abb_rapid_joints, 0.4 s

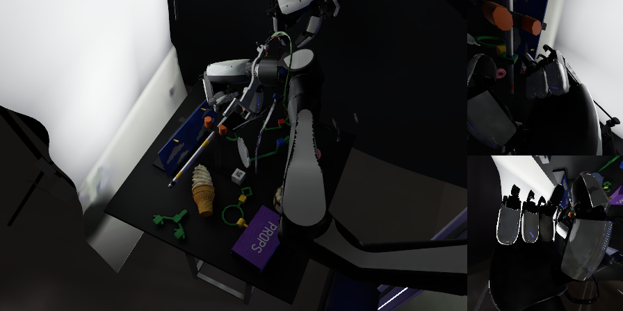R joints 17 -29 58 9 -39 -79, 428 -290 203, -12 56 -82, -98 -21 -1, 17, tips 36 92 69, 38 50 74, 22 74 7, 37 72 -7, 50 71 -23. L joints 1 -104 75 66 67 9, 494 -49 164, 1 0 -100, 99 -16 2, 46, tips 23 -106 80, 23 -35 81, 19 -76 9, 34 -74 0, 49 -77 -18. Camera 273 443 832, 21 -50 -84, -92 -40 0
T_ROB_R: MoveAbsJ [17.2,-28.6,58.1,9.1,-39.0,-79.4], vmax, fine, tool0;
T_ROB_R: g_MoveTo 16.6;
T_ROB_R: Set_thumb [35.9,92.2,69.3];
T_ROB_R: Set_index [38.0,50.2,74.0];
T_ROB_R: Set_middle [21.9,74.3,6.7];
T_ROB_R: Set_ring [37.5,72.2,-6.6];
T_ROB_R: Set_little [49.5,71.5,-22.5];
T_ROB_L: MoveAbsJ [0.8,-103.7,74.9,66.0,67.1,9.2], vmax, fine, tool0;
T_ROB_L: g_MoveTo 45.6;
T_ROB_L: Set_thumb [23.3,-106.4,79.6];
T_ROB_L: Set_index [23.4,-34.9,81.4];
T_ROB_L: Set_middle [19.0,-75.8,9.0];
T_ROB_L: Set_ring [34.4,-74.3,0.2];
T_ROB_L: Set_little [48.8,-77.3,-18.2];

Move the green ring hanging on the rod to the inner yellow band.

T_ROB_R: g_MoveTo 21.0;
T_ROB_R: Set_thumb [35.9,92.1,69.2];
T_ROB_R: Set_index [38.0,50.3,74.0];
T_ROB_L: MoveAbsJ [1.7,-103.3,74.4,66.7,66.7,8.7], vmax, fine, tool0;
T_ROB_L: g_MoveTo 43.7;
T_ROB_L: Set_thumb [23.4,-105.8,79.5];
T_ROB_L: Set_index [23.5,-35.4,81.2];
